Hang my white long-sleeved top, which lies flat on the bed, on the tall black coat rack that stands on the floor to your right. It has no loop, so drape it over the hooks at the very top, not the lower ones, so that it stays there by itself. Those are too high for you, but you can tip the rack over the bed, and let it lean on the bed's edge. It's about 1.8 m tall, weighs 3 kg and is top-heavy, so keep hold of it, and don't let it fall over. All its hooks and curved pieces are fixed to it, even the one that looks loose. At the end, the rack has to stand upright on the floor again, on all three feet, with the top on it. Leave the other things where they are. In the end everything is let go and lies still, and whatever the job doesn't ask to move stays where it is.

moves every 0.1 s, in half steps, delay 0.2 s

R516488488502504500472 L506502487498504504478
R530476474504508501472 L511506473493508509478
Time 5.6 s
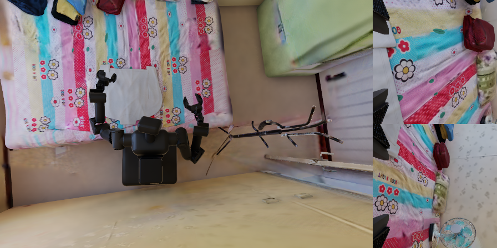C580 R581974356469526592595500532082e588990225 L415999407520558579597500476082e407989281

R543468463506512499475e488478454 L517508462491512511481
R548464460506512499485e491470446 L519508458490512513490
R554466457504514499500 L518510456488512515500
R536478472504510499500 L514508472493508509500
R534476474504508499500e493472461 L513506474493508507500
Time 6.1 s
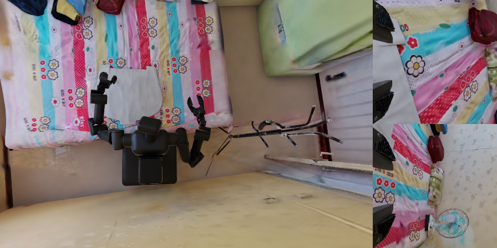C580 R589967349476522595597500525055e585987218 L418999399520565573595506469060e403987279

R539468465506510499500e492462451 L517510462491512511500
R558468457504516497500 L518508456490514513500e465474489
R538482473502510498500 L512506471493508509500
R536478472502508498500 L510508471493508509500
R541468465506510501500e485466462 L517508464491512511500
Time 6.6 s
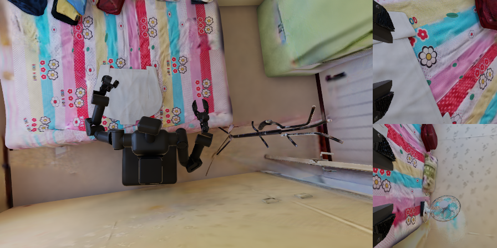C580 R599959340485517597599498515055e580981208 L422999390520572566591512460060e397983277

R556464457506514499500e480460455 L518508458490514513500
R538484471502510500500 L511504473493508507500
R536480472502510500500 L513504474493508509500
R541468465506512501500 L517506464491510511500
R554464457506514499500e477478477 L520506456490514513500
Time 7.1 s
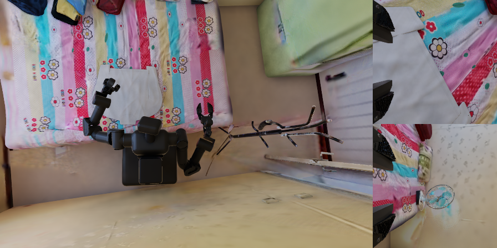C580 R607953333492513599600498508055e577976203 L425999383519578560586516452060e393979277

R536478472504508499500e488480480 L511504473495508509500e478474501
R536480472502508498500 L509502475495508509500
R543470463504512501500 L515504464491510511500
R554462455506514499500 L514506457488512513500
R536476470504510499500 L505504474493508509500
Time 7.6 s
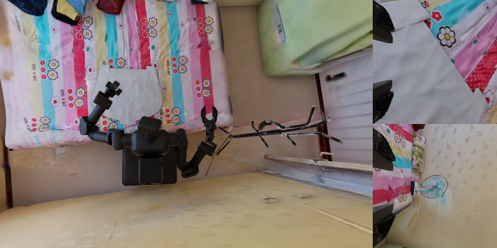C580 R617945325500509600600498500055e573973199 L429999374516583553580520443060e388973278

R534476472504508501500 L505504476495508509500
R541466465506510501500 L513506465491510511500
R556462457506514499500 L516506458488512513500
R536476472504508499500e506516515 L507504475493508509500
R536478472504508501500e512524520 L507504475495508509500
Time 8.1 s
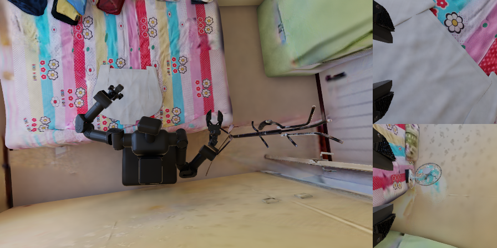C580 R627938317509504599600498491055e572974199 L432999365513589545572522435060e382962281

R543464467508510499500 L511506465493510511500e492458519
R554458457508514499500 L516508458488512513500
R532474472504508501500 L507502477493508509500
R534476474502508498500e525520523 L509502475493508509500
R545470467504510499500e534524531 L513506465493510511500e501466526
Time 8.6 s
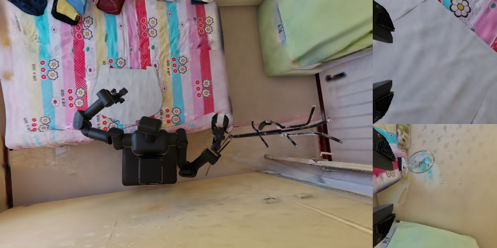C580 R637930308518499598598498482055e574975201 L435999357508592537565524427060e381953286

R554456457510512499500 L514508457490512513500
R534474472506506499500 L505504476493508509500
R534476474504506499500e528510520 L509504475493508509500
R543468467504508499500e537510523 L513504465493510511500e510472530
R554458457508512499500 L520508456488514513500
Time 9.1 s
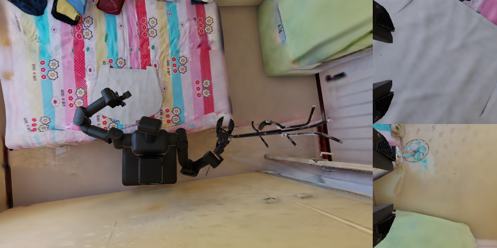C580 R647924301525496597597498475055e580977204 L438999348502595531556524421060e382947292

R536474472506508501500 L509504477493508509500
R536478474504508501500 L509506475493508509500
R545470467504508499500e534498516 L511506465493510511500e514468530
R556464459506510499500e540496519 L518508454488514513500e519460539
R531474476506506499500 L507502477495508509500
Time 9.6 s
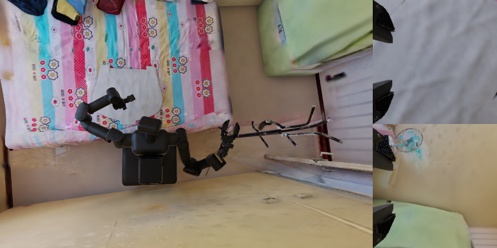C580 R657917293532492594595499468055e586977207 L442999341496597524548523415060e385944299

R534478474504506499500 L509504475493508509500
R546470468504508499500 L512504467491510511500
R557464461506510499500e533482506 L518508458488512513500e531464542
R535478476504506501500e525492509 L509506475493508509500e520464529
R533478476504504501500 L507502475495510509500
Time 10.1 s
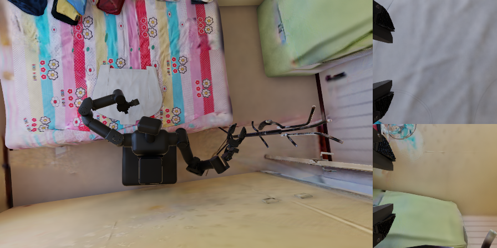C580 R668910285538488592592499461055e592975209 L445999332489598517538520410060e390938306

R546470468504506499500 L511504465493510511500
R557466461504508499500 L516508456488512513500
R535480476502506498500 L510504473493508509500e531472528
R535480478502506498500 L509504475495508509500e537468529
R546472472504506499500 L510504469495512511500
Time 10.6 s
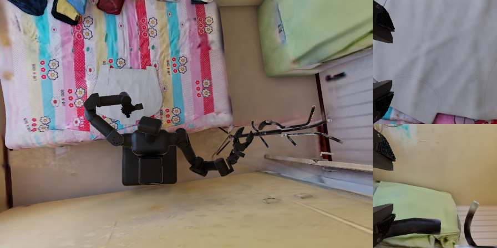C580 R680903278544485588590499455055e599970209 L449999322481598510528515405060e398932315

R557466465504508499500 L514506457490514515500
R537480477 L508504473493508509500
R537480479504504499500 L509504475493508509500
R548472470504506499500 L512506467491510511500e557480529
R557468465504508499500 L515508460490512513500e572478533
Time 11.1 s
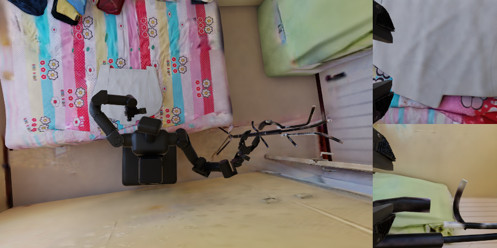C580 R689898272548482586587499451055e602965208 L451999315474596506519512403060e408927322

R535480476 L507504477495508509500
R535482478502504500500 L507504475495508509500
R542476475504504499500 L510504471493510509500
R542476475504504499500 L510504471493510509500
R533482478502504498500 L507504477495506507500
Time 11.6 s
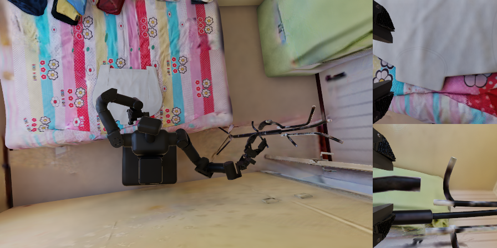C580 R700892265552479583585500447055e607960209 L454999307466594502510506401060e420925328

R526486485502504498500 L506504483495504505500
R520488488 L506504487495504505500
R517490490502502500500 L504504486497504506500
R515490490 L504502488
R513492494 L503502490498502504500
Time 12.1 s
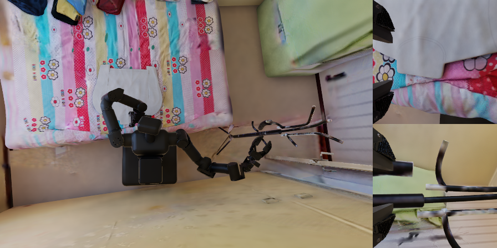C580 R707888261554476581583500444055e610955209 L456999302461592500505502400060e429925331

R511494493500502500500 L501502492
R509494493 L501502492498502502500
R509494493 L501502492498502502500
R509494495 L503502492
R506496499 L501502496
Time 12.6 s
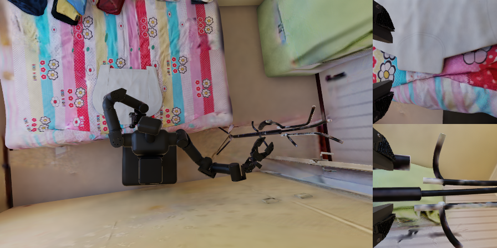C580 R710886259555476580582500443055e611953209 L457999300459591500503501400060e433926331

hold
hold
hold
R511498511500502498500 L496508498
R521498523 L493516495500502502500
R535502543 L485528492
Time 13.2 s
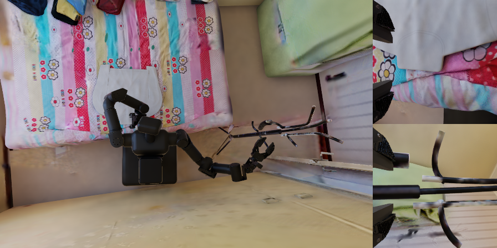C580 R712885259556476579582500442055e613952211 L457999299458591499502500400060e433927332

R546502550502502502500 L481538490
R532502536 L485526490
R530502536 L487526490
R537500541 L487532494
R527500542 L487526492
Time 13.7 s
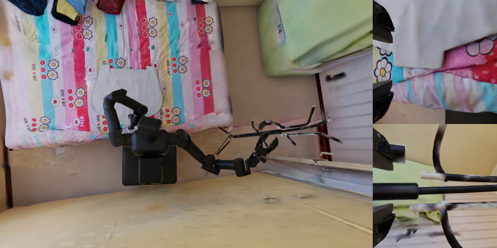C580 R720885268557475578581500441055e618950216 L454999298458591500501500400060e432933331

R521496527 L491528493
R522490521 L493536495
R514492520 L493528495
R509496511498500500494 L495522495
R507496505500500500494 L498522498e493526495
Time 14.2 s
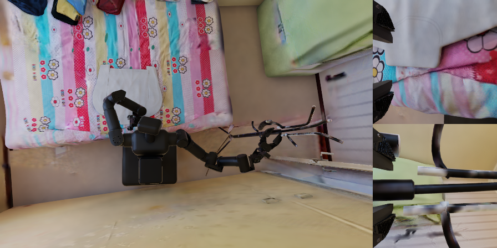C580 R725883276556475579581500442055e621947220 L451999296458591500501500400060e431939330

R503494506500500500495 L498522498e493528493
R503496504 L500520498
R504496502 L500514500
R503498504 L500512500
R504496502 L500512500
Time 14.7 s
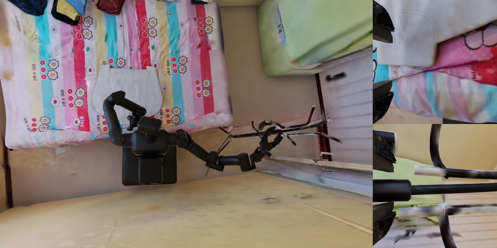C580 R726882277556475579581500442049e622946221 L451999296458591500501500400060e430944329

R504498502 L500514500
R502498502 L500512500
R502498502500500500460 L500506498
R502500500500500500460
R502500500500500500460
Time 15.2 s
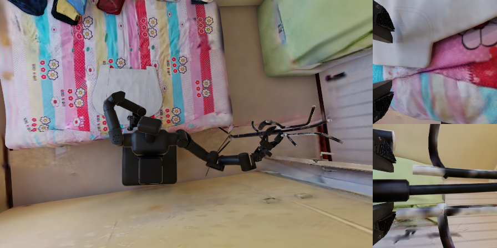C580 R727881278556476579581500442047e623945221 L451999296458591500502500400060e430946329

R502500498500500500460
R502500498500502500460
hold
hold
hold
